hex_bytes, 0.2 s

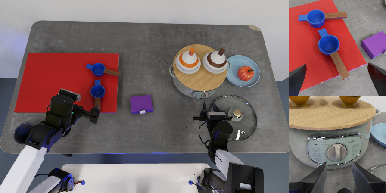R 323 888 334, 1 29 96, 100 0 -1, 35. L -201 752 281, 24 71 66, 94 0 -34, 87. Camera 993, 3 92 38, 100 -3 0

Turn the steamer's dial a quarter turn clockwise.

7D47E08B380A7DD800A98800800800800800800010
